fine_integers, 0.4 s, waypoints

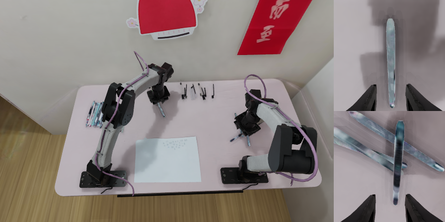R 203 -333 60, 1 0 -100, -88 -48 -1, 31. L 381 62 45, -1 0 -100, 35 -93 0, 30. Camera -160 25 934, 48 0 -88, -2 -100 -1
20272,-33313,6045,-26975,16028,-181,3074,38054,6151,4481,-30891,-5666,174,2994

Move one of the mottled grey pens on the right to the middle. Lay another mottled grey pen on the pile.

19487,-33350,5285,-26986,16331,246,3053,37872,6006,4028,-30799,-5675,150,3050
